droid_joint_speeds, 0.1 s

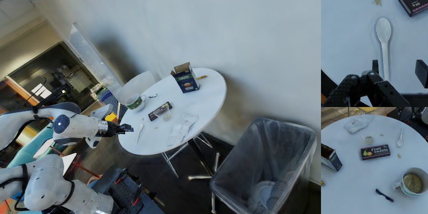R joints -17 -45 9 -175 59 147 92, 365 -15 93, 50 31 -81, 52 -85 0, 55. Camera 226 -758 515, 40 77 -50, 60 -63 -50

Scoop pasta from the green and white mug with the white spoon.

[0.11, 0.35, -0.01, 0.05, 0.41, 0.20, -0.40, 0.68]
